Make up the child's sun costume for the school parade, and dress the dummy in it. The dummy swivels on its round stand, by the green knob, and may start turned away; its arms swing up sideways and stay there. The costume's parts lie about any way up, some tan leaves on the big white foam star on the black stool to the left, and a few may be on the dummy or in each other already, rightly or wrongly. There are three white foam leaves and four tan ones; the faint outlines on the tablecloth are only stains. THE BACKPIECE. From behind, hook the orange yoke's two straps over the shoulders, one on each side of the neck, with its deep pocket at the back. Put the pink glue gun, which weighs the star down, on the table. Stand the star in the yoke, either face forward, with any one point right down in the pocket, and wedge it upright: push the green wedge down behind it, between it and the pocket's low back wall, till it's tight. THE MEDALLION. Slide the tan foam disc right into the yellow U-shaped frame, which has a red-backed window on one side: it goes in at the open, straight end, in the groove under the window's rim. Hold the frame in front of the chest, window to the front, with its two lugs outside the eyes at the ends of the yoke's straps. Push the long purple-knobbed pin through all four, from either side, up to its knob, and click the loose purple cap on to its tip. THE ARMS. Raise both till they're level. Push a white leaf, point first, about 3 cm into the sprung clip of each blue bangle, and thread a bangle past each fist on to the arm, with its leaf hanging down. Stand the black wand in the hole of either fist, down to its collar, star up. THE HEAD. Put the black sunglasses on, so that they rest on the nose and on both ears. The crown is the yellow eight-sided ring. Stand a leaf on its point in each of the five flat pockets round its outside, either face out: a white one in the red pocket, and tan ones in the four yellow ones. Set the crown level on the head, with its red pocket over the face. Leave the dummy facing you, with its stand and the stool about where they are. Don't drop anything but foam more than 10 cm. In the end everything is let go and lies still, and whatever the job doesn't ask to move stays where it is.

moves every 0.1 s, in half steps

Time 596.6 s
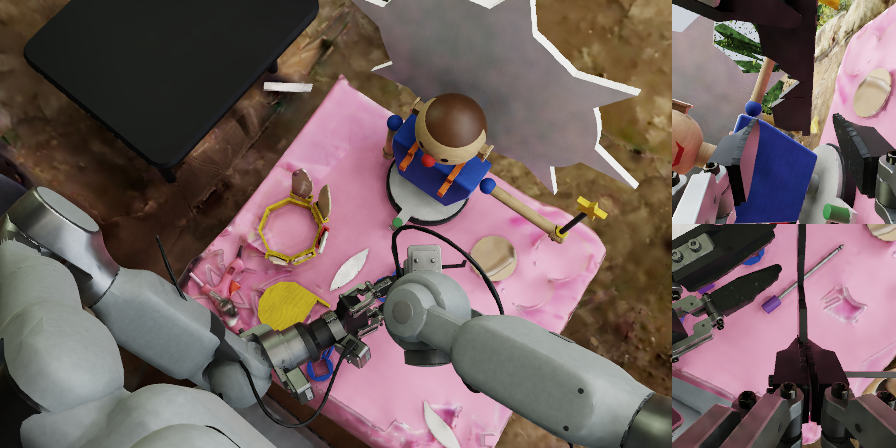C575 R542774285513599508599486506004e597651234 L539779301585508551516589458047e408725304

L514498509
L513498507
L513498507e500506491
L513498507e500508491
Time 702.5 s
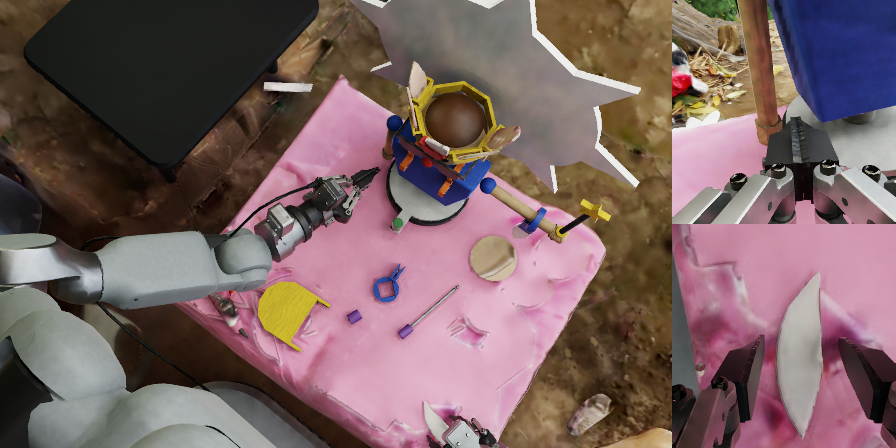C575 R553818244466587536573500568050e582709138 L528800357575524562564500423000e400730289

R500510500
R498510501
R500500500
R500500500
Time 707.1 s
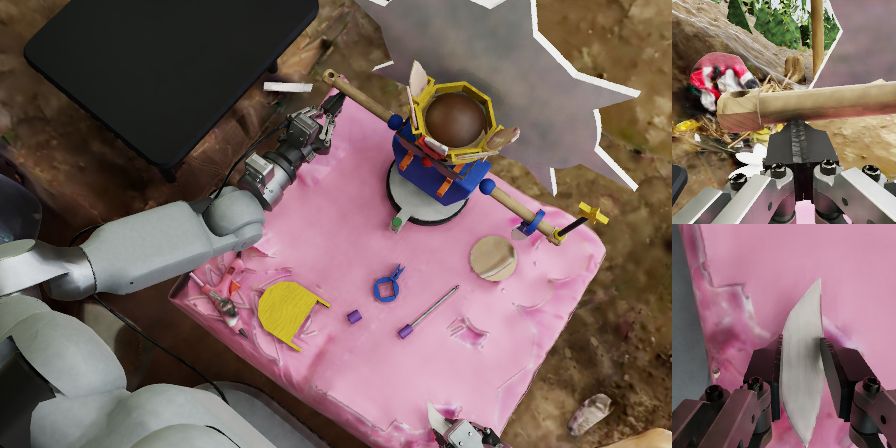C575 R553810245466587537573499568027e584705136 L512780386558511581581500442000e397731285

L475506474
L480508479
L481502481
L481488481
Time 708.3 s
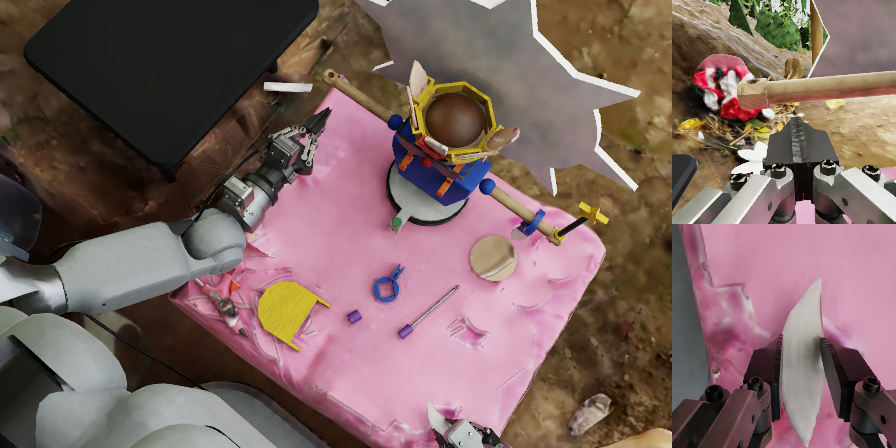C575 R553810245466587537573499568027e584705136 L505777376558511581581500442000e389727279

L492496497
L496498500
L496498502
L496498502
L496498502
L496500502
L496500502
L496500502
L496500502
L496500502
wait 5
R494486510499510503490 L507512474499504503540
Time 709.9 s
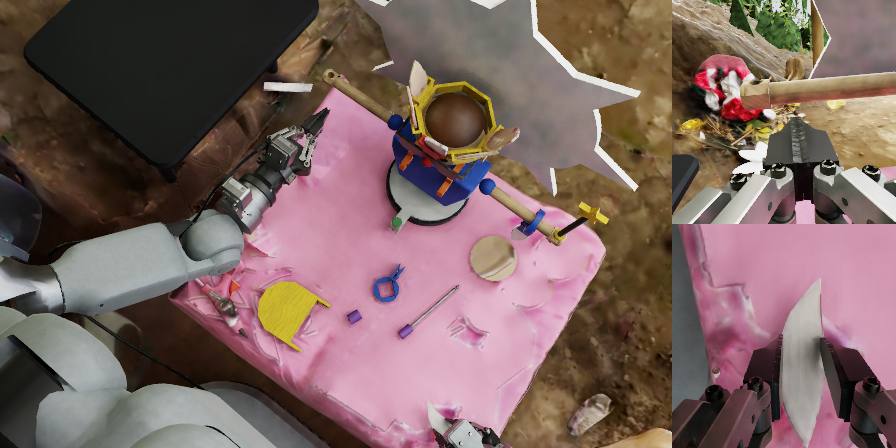C575 R553810245467587537574500567027e584705136 L504777376558511581581501442003e389727279

R486470521498520505490 L515524447497508506540
R478460527499524507490 L522534430495512507540
R481472519500514504490 L519524450496510505539
R482472521502514504490 L517524451497508506526
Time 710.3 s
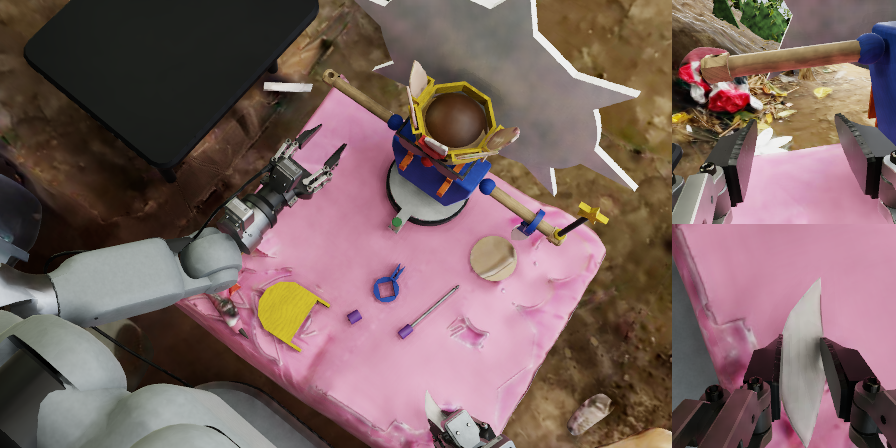C575 R550804249469586541583503556027e582705134 L507782366562515577577503437055e387726277

R483468527500522504490 L520526440497510506515
R478462532499524507490 L523532427495512507505
R482472523500514504490 L517524451496510505500e498506479
R487474527502514504490 L519522450496508505500e500508478
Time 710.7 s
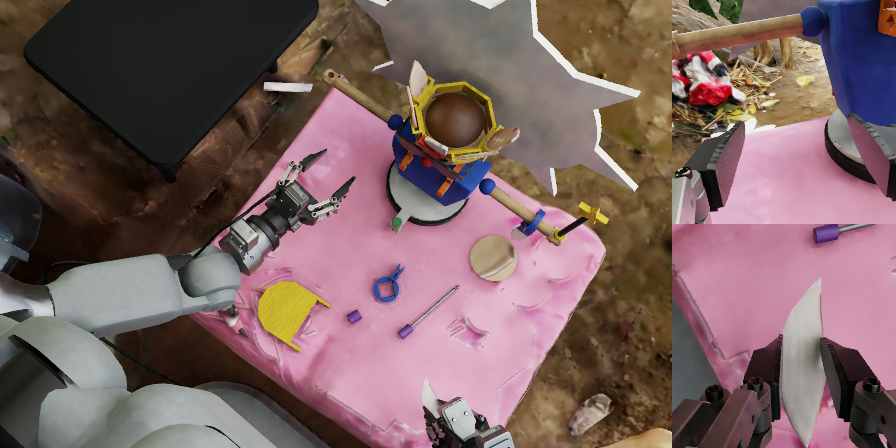C575 R547798253472586543589506546027e580707134 L510787355566519572573505432065e386726275

R488474533500522504490e501510511 L518526443497508506500
R485468541499524507490e544478533 L525530431494512505500
R490478528499512503490 L519522450495508503500
R499480528500512500490 L519520450497510504500
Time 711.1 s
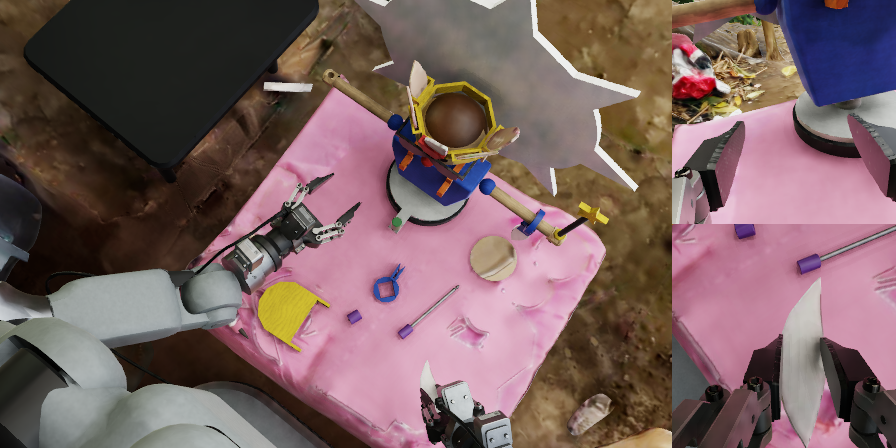C575 R546793260476585547595510530027e585705139 L514792345570524567568507427065e386727272

R494478539500520504490 L522526439497512506500
R497474547500522504490e544486549 L523534427495512507500e503510476
R496480531499514503490e534488539 L520522447496508502500e504510478
R500482534498512501490 L517522451496508502500
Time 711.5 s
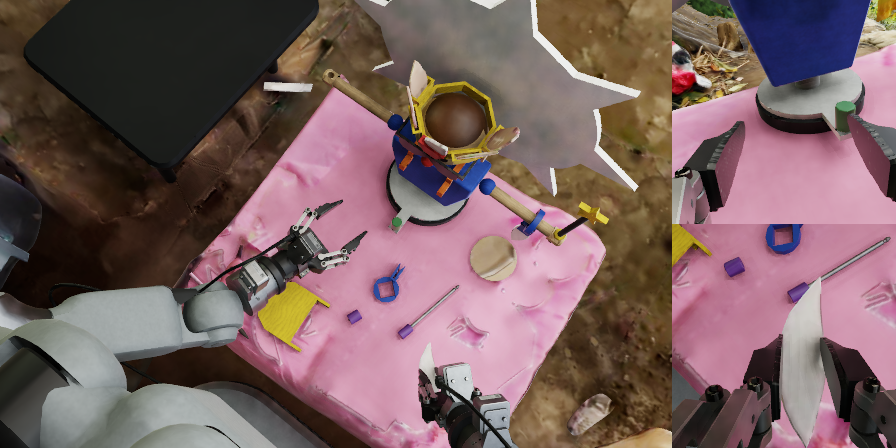C575 R545789267480585549598513516027e592704146 L517797334573527562563508422065e387728269

R501482545499520503490 L520526442496510505500
R498476557501522506490 L526534428494512505500
R495482539500514504490e514510536 L518524448496510505500
R504484543501514502490 L516524449497510504500
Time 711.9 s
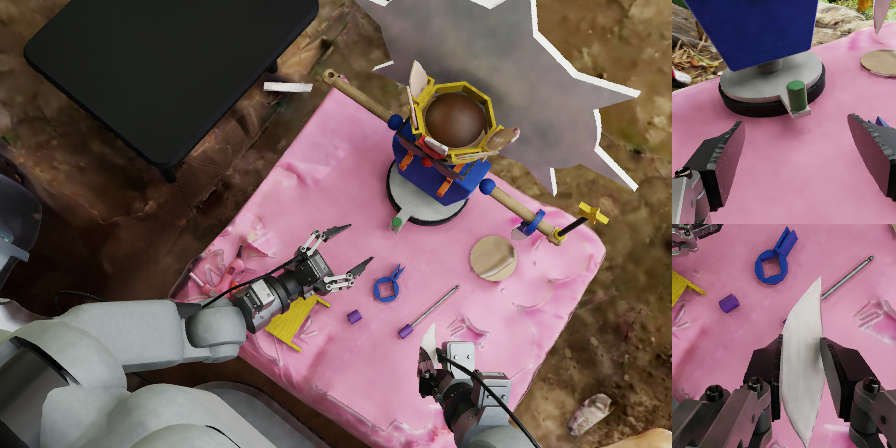C575 R545786275485585551599516503027e593707153 L520802323576531556557508418065e387729267

R506486551500520504490 L519528441497510504500e509512477
R504482563501524506490 L523536427496512505500e510514472
R508486545499516503490e511512546 L516526449496508505500
R510488549499516503490e519504553 L515524451496508505500
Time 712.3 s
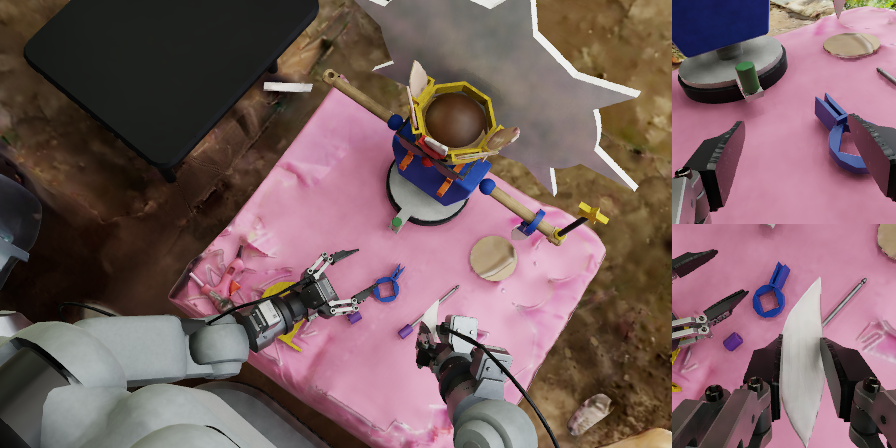C575 R545783284487585552598520491027e593713160 L523806314579534551552509415065e388731264

R519490558499520503490 L520526440497512504500
R512488570500524504490 L525532426496514505500
R512490550501516502490 L517524451497508504500
R514492553502516504490e513498556 L509510479
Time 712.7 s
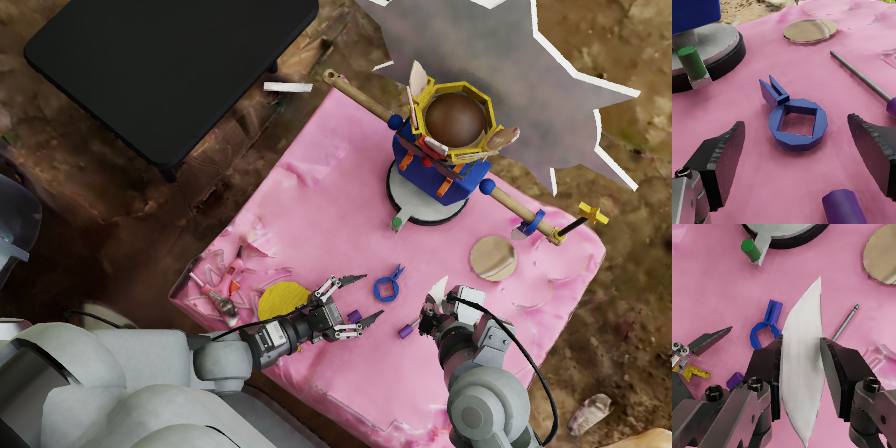C575 R548781295493585552594523476027e592718172 L527811302581537545545509411065e390732263

R523496565498522505490e516496570 L504502495
R523494574499520503490
R517494554501514502490 L504500498
R515498542499514503490 L504500498
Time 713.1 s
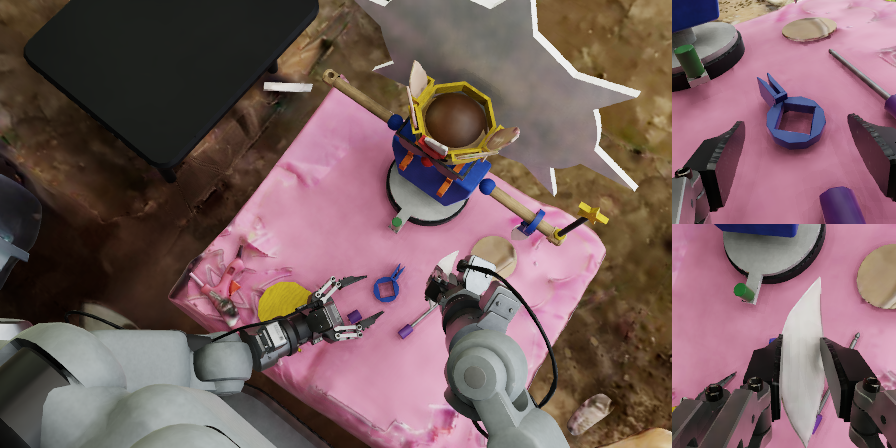C575 R551781306497585552590525464027e593719183 L527812302581537545545509411065e390732263

R515498542499514503490e509490547 L504500498
R512496541501512502490e512484548 L504498498
R515498533499508498490 L504498498
R507500526498506501490
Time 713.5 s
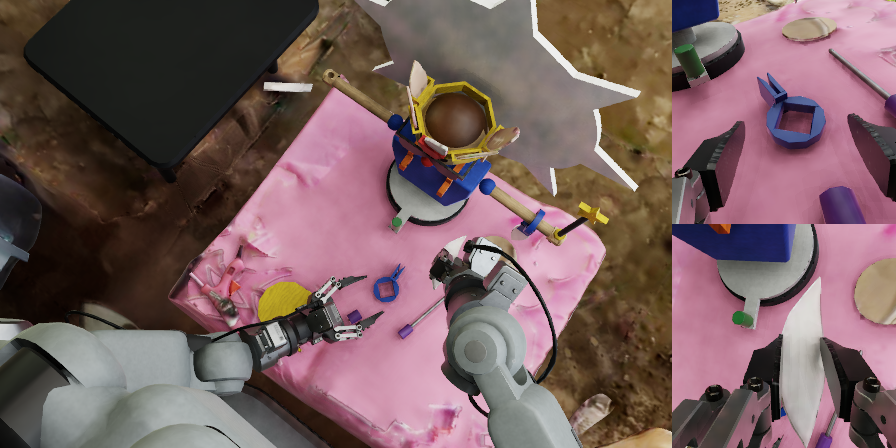C575 R553780313500586552586526457027e594718190 L527812302581537545545509411065e390733263

R505498522498506501490
R509498518
R506496520503504501490e509486518
R507498517501504502490e511484517
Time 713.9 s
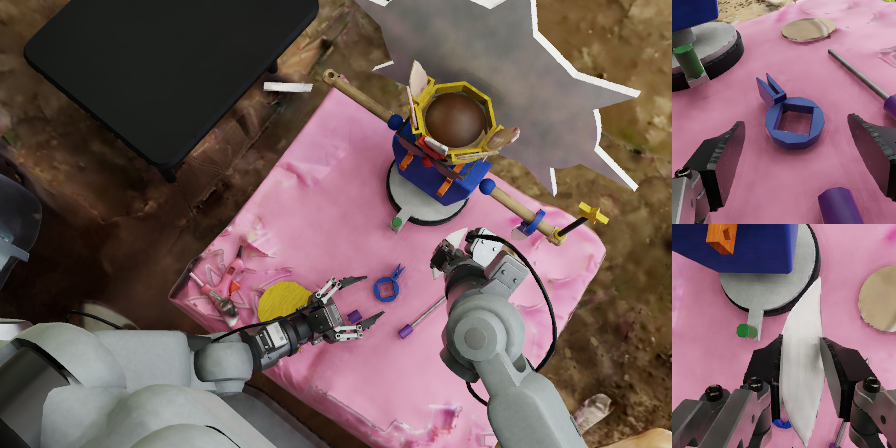C575 R554780316501585552585527454027e594717193 L527812302581537545545509411065e390733262

R506500512500504500490
R507500514
R501500511
R504498507
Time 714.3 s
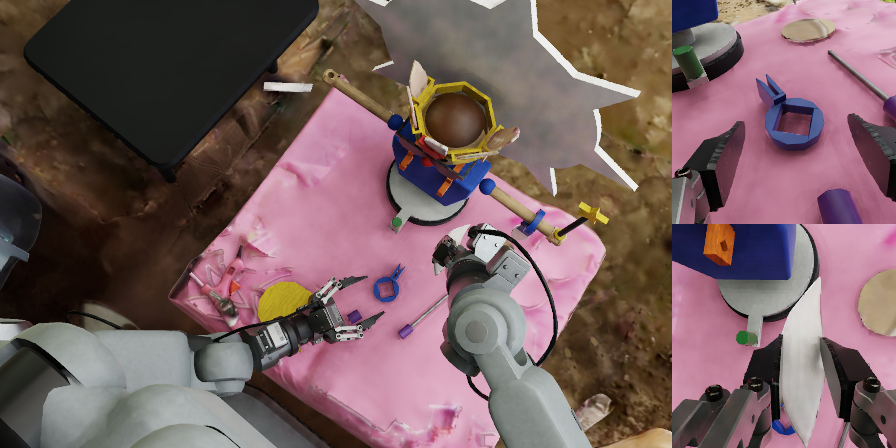C575 R555780318501586552584527453027e594717195 L527812302581537545545509411065e390733263

R502498504
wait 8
L509514509496500505500
L517528516494498510500
L525524518497498506500
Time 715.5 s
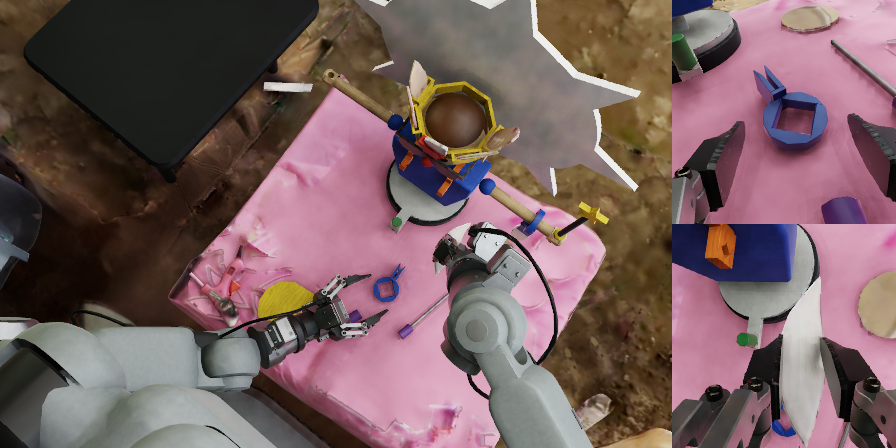C575 R555780318501585552584527453027e594717195 L529815304579541545546508411065e392734263

L524518517
L513512511501500502460
L503506505501500502460
L499504498500500500460
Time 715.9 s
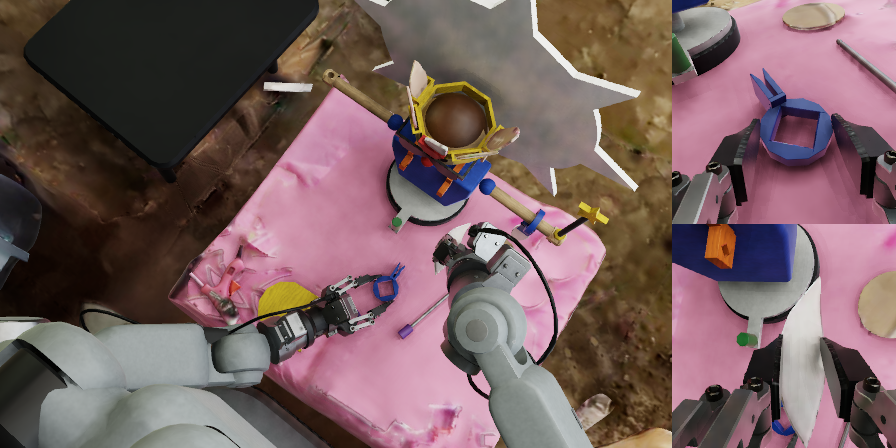C575 R555780318501586552584527453027e594717195 L532816306579542545546508412046e395736263

L499504498500500500460
L497504499500500500460
L497504499501500502460
L497486499
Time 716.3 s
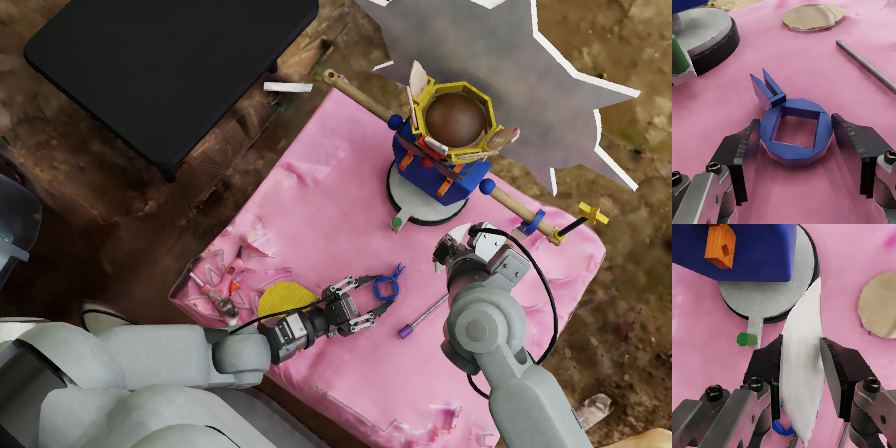C575 R555780318501586552584527453027e594717195 L532816305579542545546509412046e395736263

L497470499
L496456502
L496454505
L497470504
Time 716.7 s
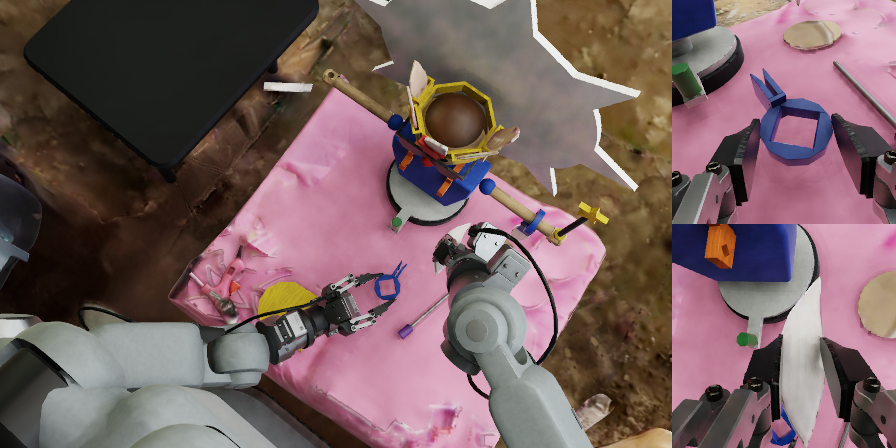C575 R555780318501586552584527453027e594717195 L532808305579542545546509412046e392734264

L497488504
L496502505
L496502505
L496502505
L496502505
L496502505
L496502505
L495502503
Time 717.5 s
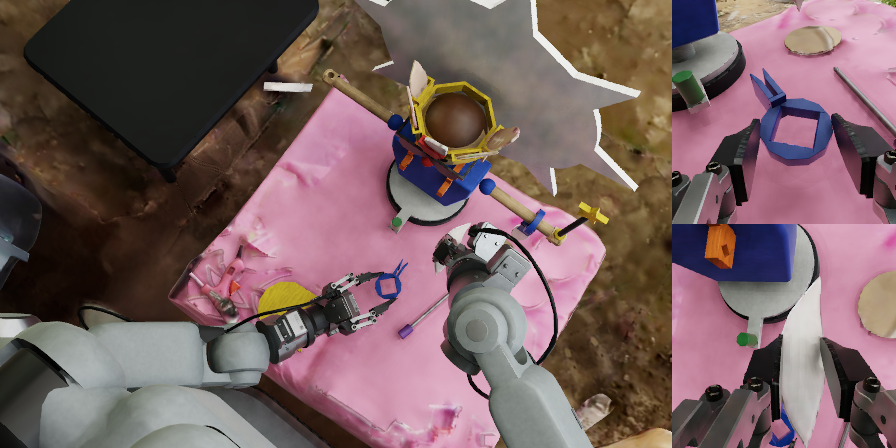C575 R555780318501586552584527453027e594717195 L532808305579542545546509412046e392734264

L496502502
hold
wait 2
L490474476488500486490
L482450453477498474490
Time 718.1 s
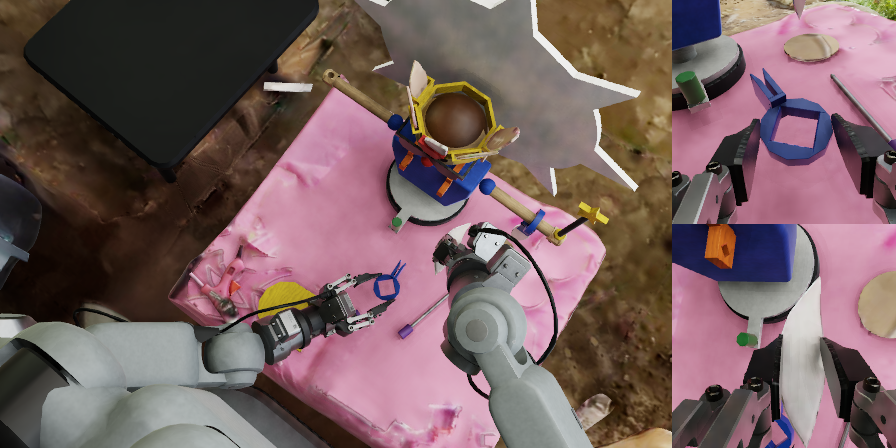C575 R555780318501586552584527453027e594717195 L532806304580540544547504412046e391733264

L479440439474496471490
L484438439474496471490
L487442446475498470490
L491448453475498470490
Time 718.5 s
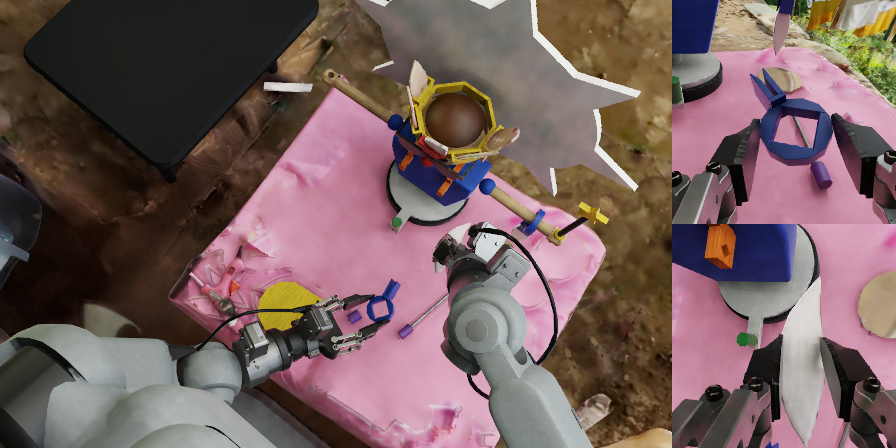C575 R555780318501586552584527453027e594717195 L528793292587528540547474415046e383727259

L498454461474496471490e487490466
L502454465474496471490e491496462
L508456476475496470490
L510460481475496470490
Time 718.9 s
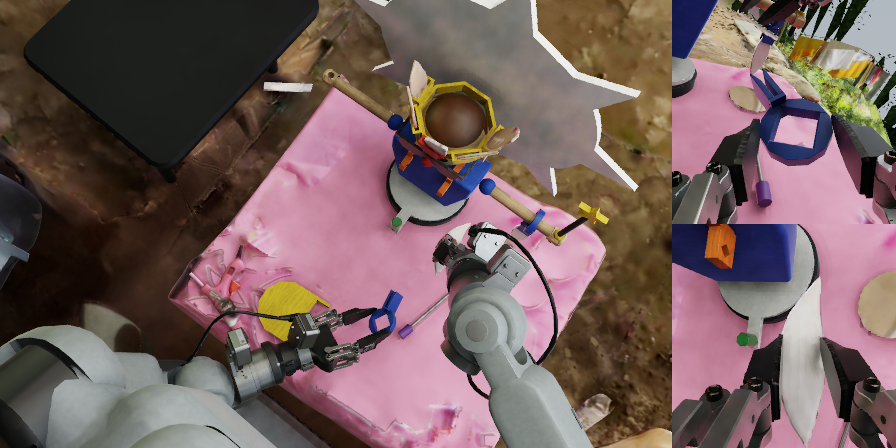C575 R555780318501586552584527453027e594717195 L528783286591516538541449424046e382726253

L517468485475496470490
L520472483475496470490e520518447
L527474491475496470490e528524436
L524480503474494471490
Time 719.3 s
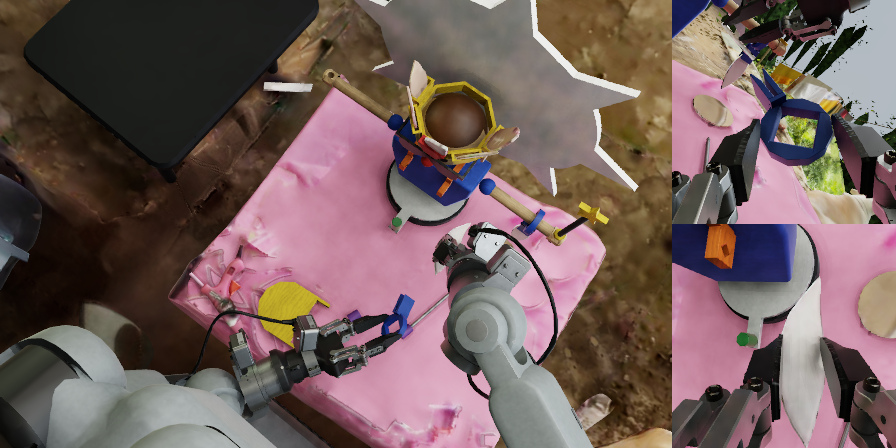C575 R555780318501586552584527453027e594717195 L532778284592504538530431435046e385729246

L528486510476496472490
L532488513481498476490e543528457
L529492508486498482490e539524450
L518496513488494486490
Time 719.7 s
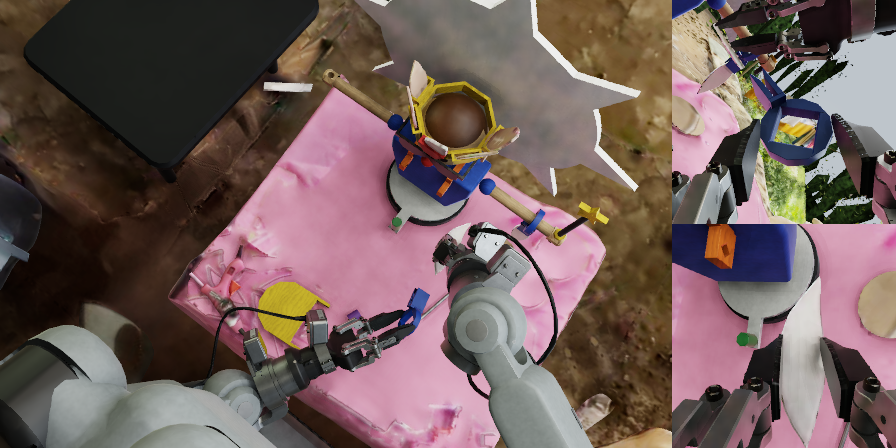C575 R555780318501586552584527453027e594717195 L538775286591494541518417447046e393734239

L514500510490498489490
L515496508493500490490
L515496508494498492490e521510484
L515496503494498492490e522510482
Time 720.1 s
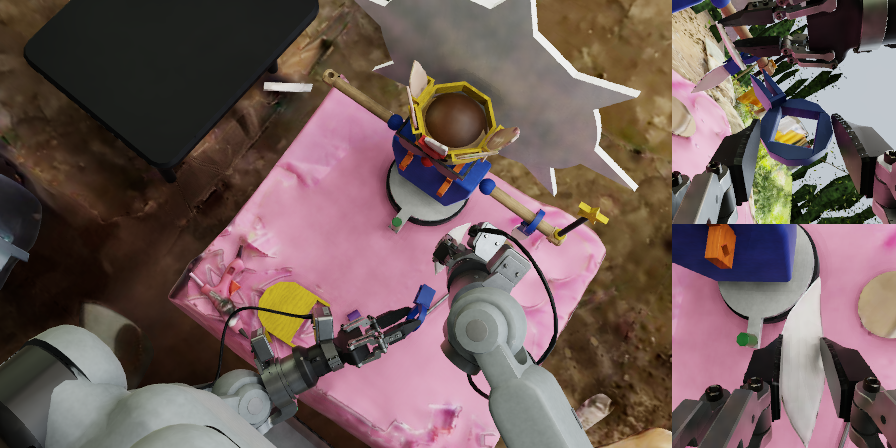C575 R555780318501586552584527453027e594717195 L540774288590491542513413452046e397737237

L512496505493498490490
L513498507494500492490
L509498504497500495490
L505496502
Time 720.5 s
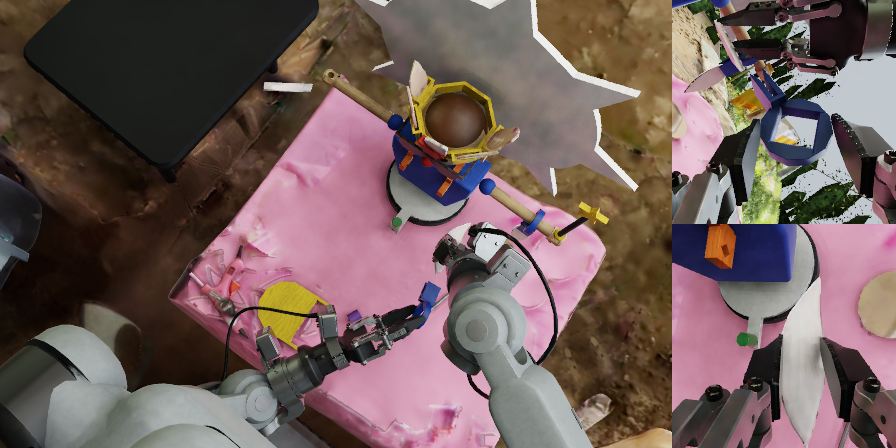C575 R555780318502586552584527453027e595717195 L542774289589488543510411456046e399738236

hold
L503496501
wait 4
R499500494497502508490
R498502488496504518490
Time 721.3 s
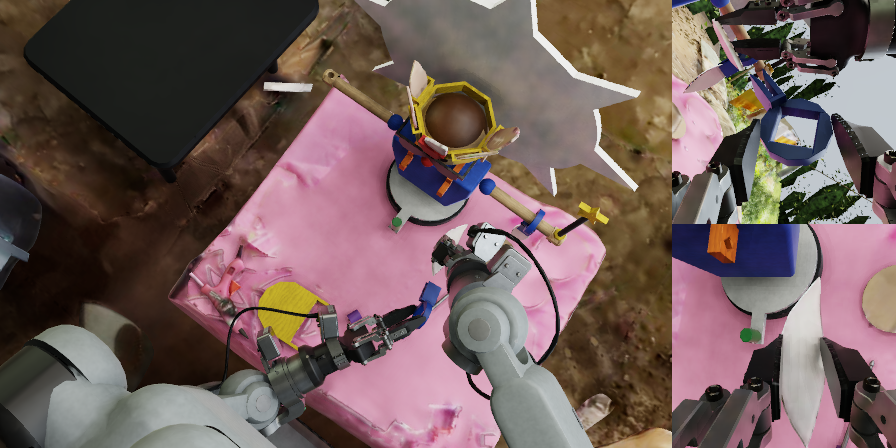C575 R553780318498586551583530452027e595716195 L542774289589488543510411456045e400738236

R504500487497504520490
R507504483497504520490
R502502483498502514490
R502502483498502505490e513482486
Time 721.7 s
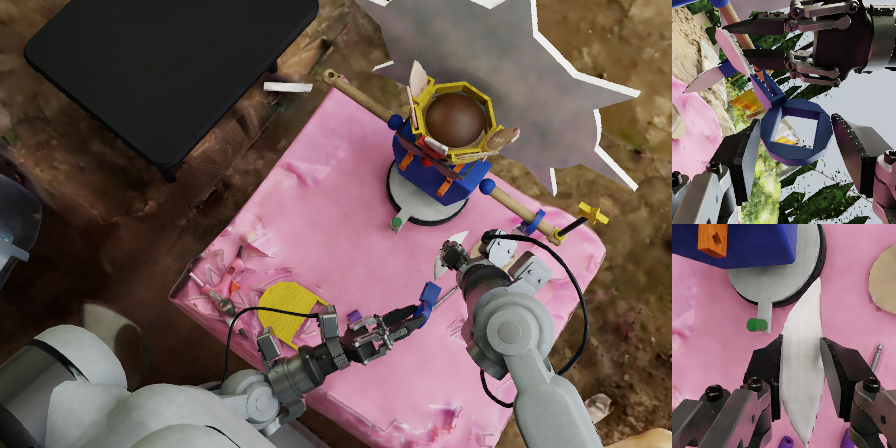C575 R554780315489586550578538450027e596715191 L542774289589488543509411456045e400738236

R496500484e513482491
R493496486
R493496486
R491496482
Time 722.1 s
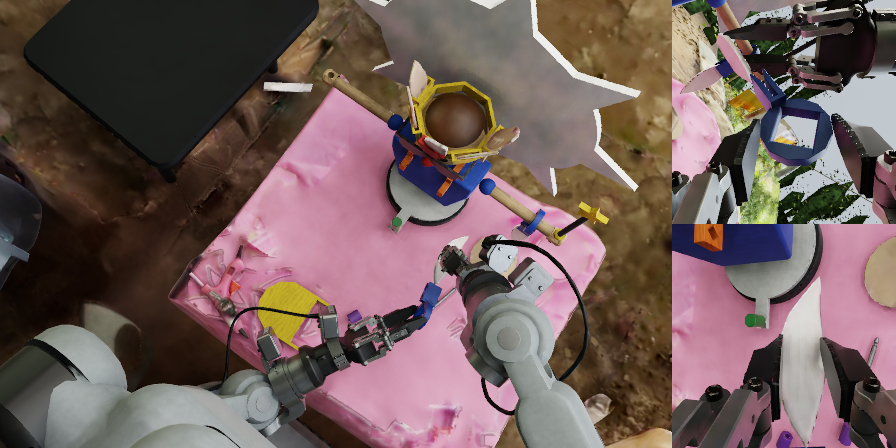C575 R554779313490586550577538449027e598713189 L542773288590487543509411455045e400738236

R486498478 L499504503
R483500475 L497506504
R477502474 L497506508
R474502475 L497508511
